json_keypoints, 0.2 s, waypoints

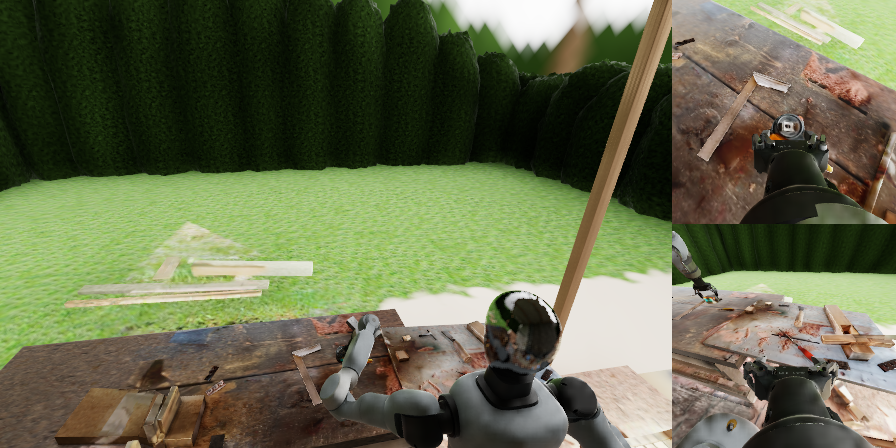R 295 -331 127, 77 24 -59, 28 -96 -3, 102. L 651 312 76, 39 31 -87, 61 -79 -1, 77. Camera -537 530 1299, 91 -14 -39, -15 -99 0
{"right": {"points": [202.9, -359.8, 197.4, 278.1, -272.1, 128.3, 312.4, -389.0, 124.7]}, "left": {"points": [604.7, 275.4, 180.5, 680.4, 274.0, 75.6, 621.6, 350.6, 76.6]}}

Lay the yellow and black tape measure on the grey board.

{"left": {"points": [588.0, 231.4, 184.3, 653.1, 241.1, 80.2, 623.4, 287.4, 80.5]}}
